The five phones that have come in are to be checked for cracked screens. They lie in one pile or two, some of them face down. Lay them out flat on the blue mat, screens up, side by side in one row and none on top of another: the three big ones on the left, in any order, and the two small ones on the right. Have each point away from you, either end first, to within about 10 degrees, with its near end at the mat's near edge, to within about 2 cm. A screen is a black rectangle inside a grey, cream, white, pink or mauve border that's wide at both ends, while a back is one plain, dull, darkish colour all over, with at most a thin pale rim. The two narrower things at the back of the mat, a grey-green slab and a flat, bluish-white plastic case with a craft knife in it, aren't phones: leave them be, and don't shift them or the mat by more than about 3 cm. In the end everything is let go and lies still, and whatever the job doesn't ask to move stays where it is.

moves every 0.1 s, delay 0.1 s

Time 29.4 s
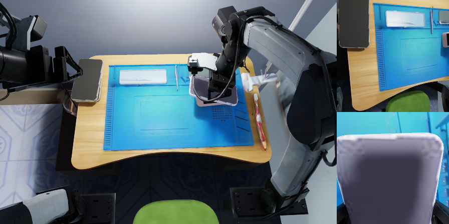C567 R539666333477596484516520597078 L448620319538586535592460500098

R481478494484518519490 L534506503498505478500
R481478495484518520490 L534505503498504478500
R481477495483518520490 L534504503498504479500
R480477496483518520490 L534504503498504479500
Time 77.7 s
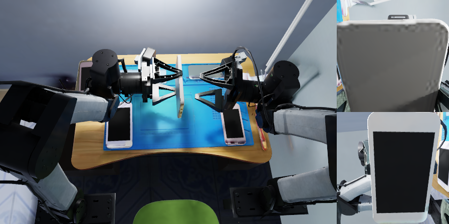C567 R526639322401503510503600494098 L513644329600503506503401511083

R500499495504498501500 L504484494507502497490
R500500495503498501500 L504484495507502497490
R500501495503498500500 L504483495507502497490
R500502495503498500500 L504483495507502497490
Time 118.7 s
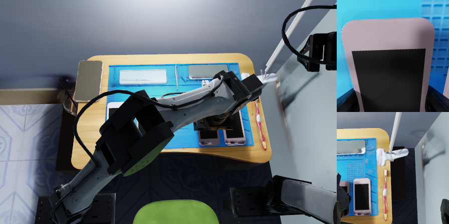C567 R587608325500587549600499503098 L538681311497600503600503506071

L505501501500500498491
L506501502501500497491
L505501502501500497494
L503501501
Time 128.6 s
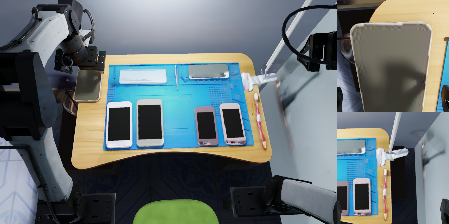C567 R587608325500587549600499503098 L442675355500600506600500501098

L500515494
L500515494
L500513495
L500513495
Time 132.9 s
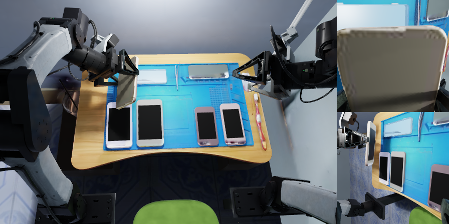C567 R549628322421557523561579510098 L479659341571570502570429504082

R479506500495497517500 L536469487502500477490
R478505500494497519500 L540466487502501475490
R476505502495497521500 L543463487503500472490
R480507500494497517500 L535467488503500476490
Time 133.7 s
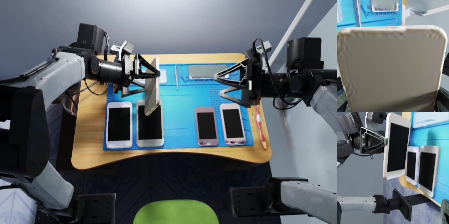C567 R535637319406531513532595502098 L498654333592539504539408509082

R483498506498497517500 L532460493505503475490
R482502503497496517500 L530461489505503476490
R487499503498497513500 L524462491506504481490
R490495505500498511500 L520460493508504482490
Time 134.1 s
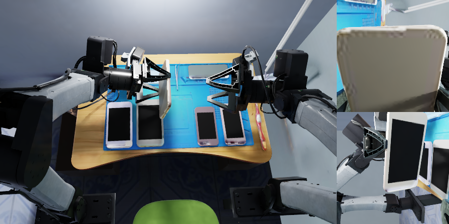C567 R531639320403520511520598499098 L505652332597525506525404512082

R491493505501498510500 L517462493509504484490
R490497502500497509500 L517468489507504485490
R492499501499497508500 L516473488506505487490
R493497501501498507500 L514478488506504489490
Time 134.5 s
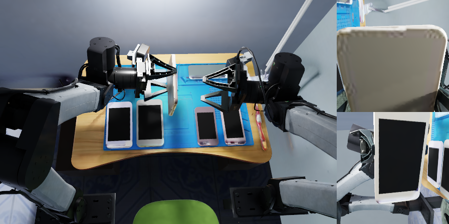C567 R528640321401511509510599497098 L510645332599512507511401509082

R494497501501498506500 L512481489505504490490
R494498500501499506500 L511482488505503491490
R494499500501499505500 L511483489505503491490
R496500499501499504500 L508485490505503493490
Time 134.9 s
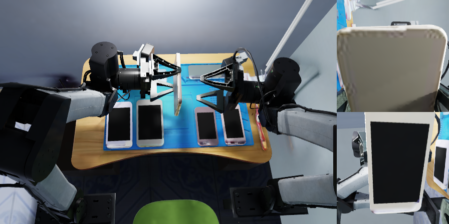C567 R526640321400505508505600497098 L513643331600505505504401509082

R498498500501500503500 L506487492505502495490
L503488492505501496490
L503490492505501497490
R500504500 L503491492504501498490
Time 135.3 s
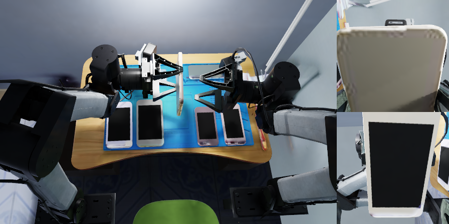C567 R525638321400502507502600499098 L514642331600502505502400508082

R500505500 L503492493504501498490
R500505500 L502492493504501498490
R500504501 L502492493504501498490
R500504501 L502492493504501498490
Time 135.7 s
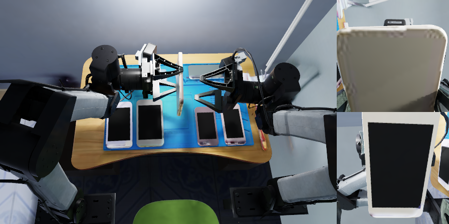C567 R525638321400502507502600499098 L514641330600502505502400508082

R500504501 L502492493504501498490
R500504500 L502492493504501498490
R500504501 L502493494504501498490
R500504501 L502493495503501499490
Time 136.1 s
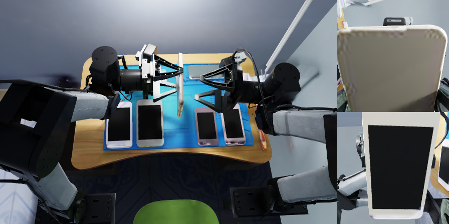C567 R525638321400502507502600499098 L514641329600501504501400507082

R500504501 L501494497
R500504501 L500494498
R500504501 L500494499
R500504500 L500494499
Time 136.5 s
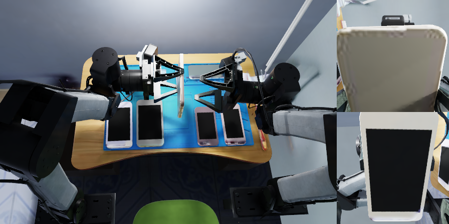C567 R525639321400502507502600498098 L514641329600501504501400507082

R500503500 L500494498
L500494498
L500494499
L500494499
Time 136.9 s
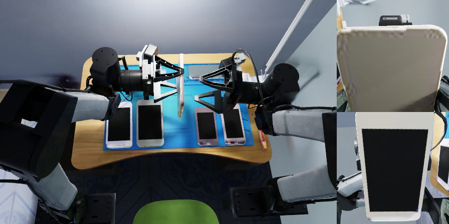C567 R525640320400502507502600497098 L514641329600501504501400506082

L500494498
L500494498
L500494498
L500494499
L500494498
R497500499 L500495499
R495500497499499501500 L500495499
R494500497 L500495499
R494499499498500501500 L500495499
R494498500498500501500 L500495499
R495498500 L500495499
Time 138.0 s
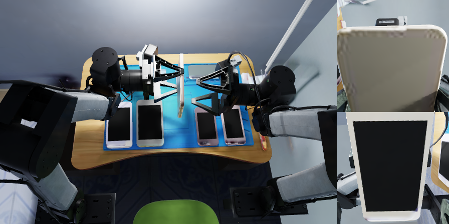C567 R523640319400502504502600496098 L514641329600501504501400506082

R494498501 L500497499
R493498502499502501500
R494498502
R494499503
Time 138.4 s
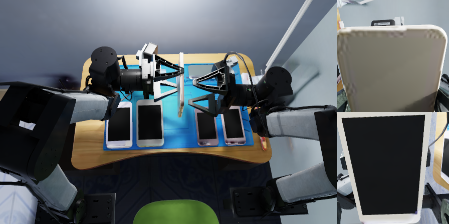C567 R520640318400501503501600494098 L514640329600500504500400505082

R493499504
R494499504
R493498504
R493498505
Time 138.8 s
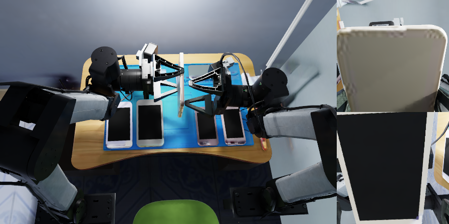C567 R518640318400501503501600494098 L514640329600500504500400505082

R494498505
R494497506
R494497507
R493497507
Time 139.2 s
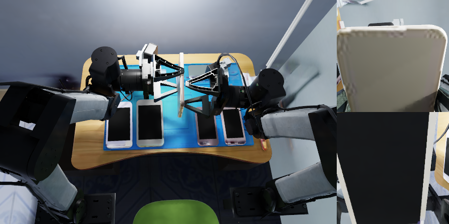C567 R516640317400501504501600493098 L514640329600501504500400505082

R493497507
R493496508
R493495508
R495495508
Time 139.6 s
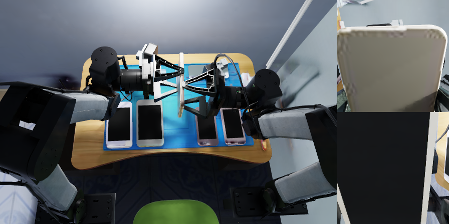C567 R514641317400501504501600493098 L514640329600501504500400505082

R497495508
R498496507
R498496507
R499496507
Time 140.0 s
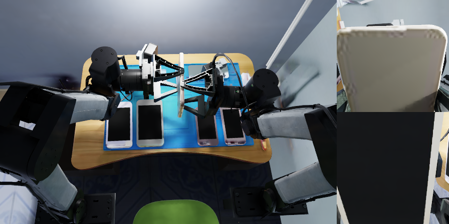C567 R514640317400501504501600493098 L514640329600501504500400505082

R499496507
R499496507
R499496507
R499496507
R499496507
R499497505
R500499503
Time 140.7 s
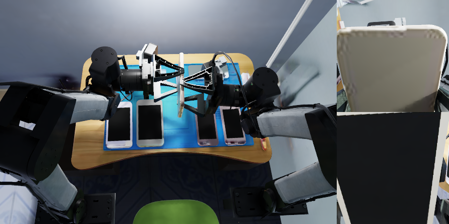C567 R513639319400501505501600494098 L514640329600501504500400505082

hold
hold
hold
R500500501501500500460
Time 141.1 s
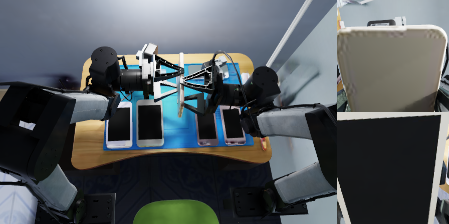C567 R513640319400501505501600493098 L514640329600501504500400505082

R500500501501500500460
R500500501500500500460
R500500501500500500460
R500500501500500500460
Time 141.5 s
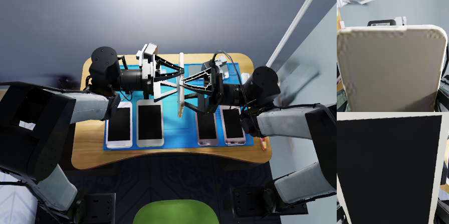C567 R513640319400501505501600494082 L514640329600501504500400505082

L500499500500500499516
L500499500500500499516
L500499500500500499514
R500497500
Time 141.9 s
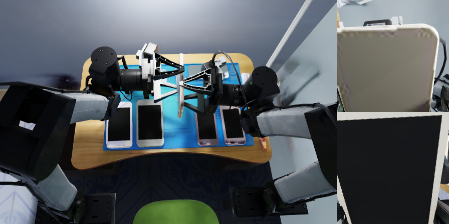C567 R513640319400502505501600492082 L514639329600500504500400504096

R500496500
R500497500 L500502500
R508500498502500497490 L485502499499500502500
R515502497502500494490 L470503497500500504500
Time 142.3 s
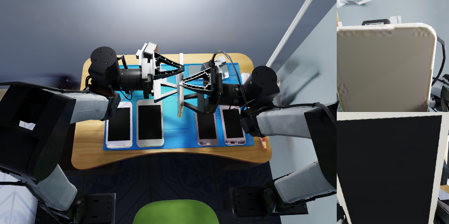C567 R513640319400502505502600493082 L514639329600500504500400505096

R518504495501499492490 L464502495500500504500
R515508494502499487490 L463501494501498511500
R507513490502496481490 L469506490500499519500
R503517487502496477490 L473510487498499525500
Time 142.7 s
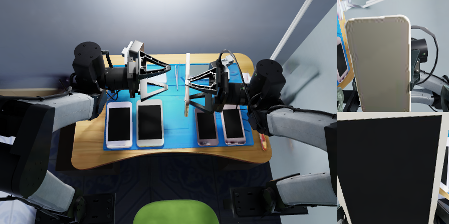C567 R518642320401513508513599494082 L504637328600506506506400501096

R502523484500496474490 L471513486497499529500
R502530480498497472490 L466518483495497533500
R503531480497497471490 L462519478495496537500
R504527481499497471490 L459516474496496540500
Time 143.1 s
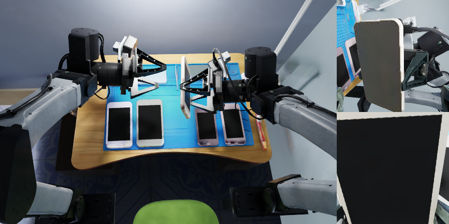C567 R517646319406535506535594495082 L500636329597521508521402499096

R504521484501497472490 L458514471496497541500
R504519486501497473490 L459515469495498540500
R505519487501498473490 L461517469494498537500
R505520488500499473490 L462519472493498535500
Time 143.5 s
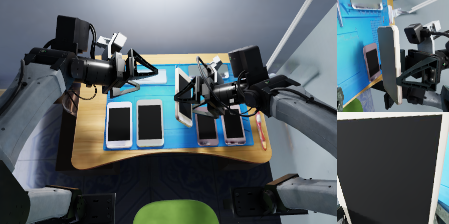C567 R517653315422562504562578497082 L490636325583554514555417497096

R506522489500499473490 L463515475494497533500
R506522490499500472490 L464510478496497532500
R507522492500500472490 L464506479497497532500
R507520492500500472490 L465505479497497532500
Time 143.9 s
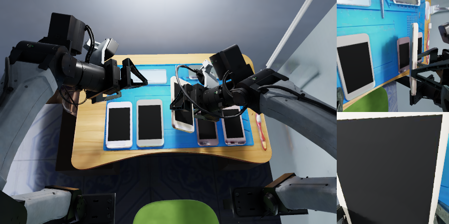C567 R516659312442581502581558500082 L481639321563576517577436501096

R508519493500501472490 L465505479496498532500
R509519492500502472490 L464505479496497532500
R509519492500503472490 L462504479496497533500
R510520492500503472490 L461504479497496533500
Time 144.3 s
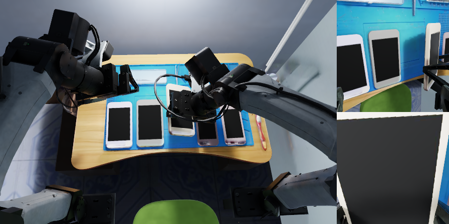C567 R515664311462592503593538504082 L475639318543588519590456502096

R511520493500504472490 L460504479497496533500
R512521494500504474490 L463507480497495530500
R513520494500504477490 L466508482497495526500
R513518494500504481490 L470510484497495522500
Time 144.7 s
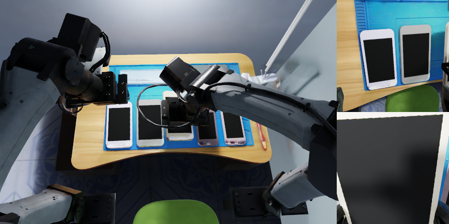C567 R514671309485599504599514505082 L469640315518596521598481502096

R513513494500504484490 L473511484496496518500
R511510496500504489490 L478510485495497513500
R510508497500504492490 L483506487495497510500
R509508497499503494490 L487504487495498507500
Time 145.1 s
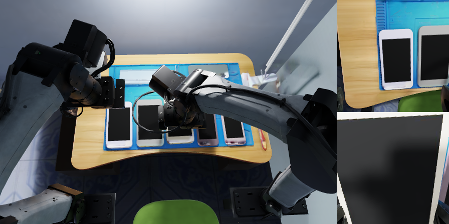C567 R516675309498600504600502505082 L465642314506597523600493504096

R508509496499503495490 L488504487495498506500
R507511496499503495490 L489504487494499506500
R507509496499502496490 L489504487494499505500
R507507495499502496490 L490504487494499505500
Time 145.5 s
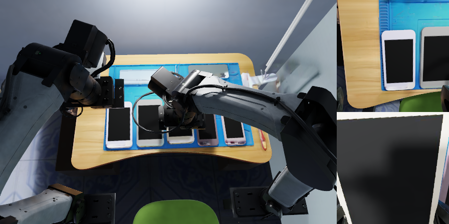C567 R516677309500600505600500504082 L464642314504597524600494505096

R508505494499502496490 L490504486494499505500
R509505494499502496490 L490504486494499505500
R509505494498502496490 L490504486494499505500
R509505494498502496490 L490504487494499505500
R509505493498502496490 L490504486494499505500
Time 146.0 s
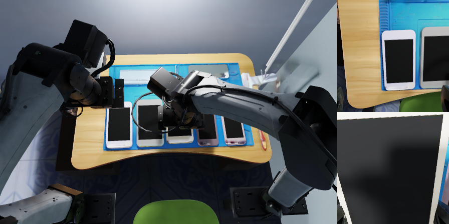C567 R515678309500600505600500504082 L464642314504597523600495505096

R509505493498502496490 L491504488495499505500
R509505494498502496490 L492503489495499504500
R509505494498502496490 L492503489496499504500
R509505493498502496490 L492503489496499504500
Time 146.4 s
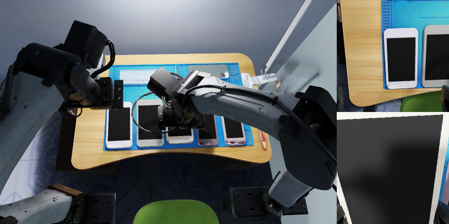C567 R515678309500600505600500504082 L463642314503597523600496506096

R509505493498502496490 L493503490496499504500
R509504494498502496490 L493503490496499504500
R509505494498502496490 L493503490495500503500
R509505493498502496490 L493503490495500503500
R509505493498502496490 L493503490495500503500
R509504494498502496490 L494503490495500503500
R509504494498502496490 L494503490495500503500
R509505493498502496490 L494503490496500503500
R509504493498502496490 L493503491496500503500
R509504494498502496490 L493503491496500503500
R509505494498502496490 L494503491496500503500
R509504494498502496490 L494503491496500503500
R509504493498502496490 L493503491496500503500
R509505494498502496490 L493503491496500503500
R509505494498502496490 L493503491496500503500
R510507493498502496490 L494503491496500503500
R510510493498502496490 L494503491496500503500
R510510493498502496490 L494503491496500503500
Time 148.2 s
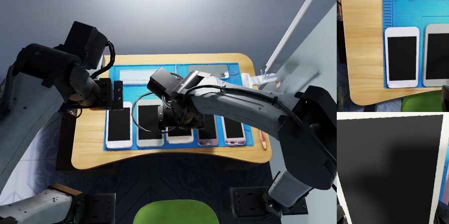C567 R515678309500600505600500504082 L463642313502597522600496506096

R511512493498502496490 L494503492496500503500
R510513493498502496490 L494503492496500503500
R510514493498502496490 L495502493497500503500
R510514493498502496490 L495502493497500503500
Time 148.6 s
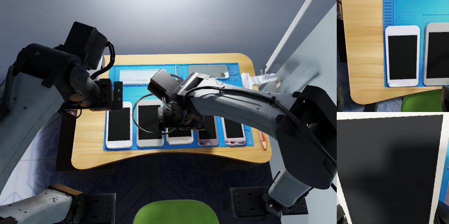C567 R516680309500600505600500504082 L463643313502598522600497506096

R510514493498502496490 L494502493497500503500
R510514494498502496490 L495502493497500503500
R509514494498502497490 L495502493497500503500
R500500500500500500490 L495502493497500503500
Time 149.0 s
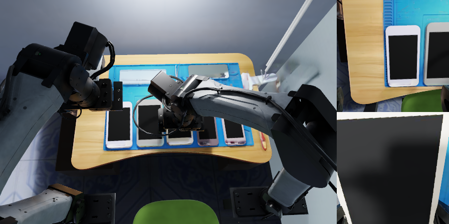C567 R516682309500600505600500504082 L463643313502598522600497506096

R500500500 L495502494497500502500
L495502493497500502500
L496502494497500502500
L496502495498500502500
L496502496
